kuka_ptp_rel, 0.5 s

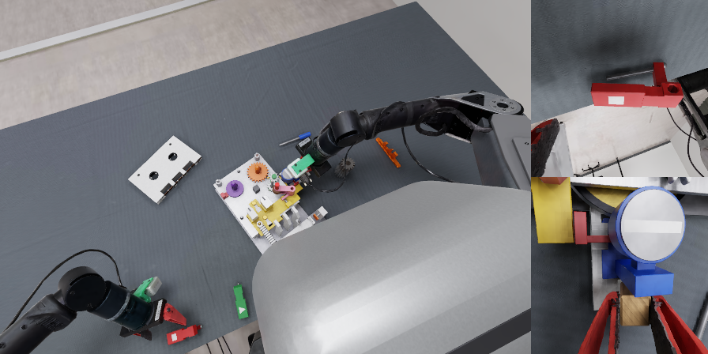R joints 22 138 -62 -26 -67 -27, 419 -155 60, 16 28 -95, 94 24 23, 17. L joints -13 108 -54 -11 80 -40, 170 333 74, -54 -25 -81, -8 -94 34, 98. Camera 169 76 773, 34 -15 -93, -40 -91 0

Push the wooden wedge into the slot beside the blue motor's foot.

R: PTP_REL {A1 -0.81, A2 -0.24, A3 0.08, A4 1.41, A5 -0.04, A6 -0.55}
R: GRIP(0.0)
L: GRIP(98.4)
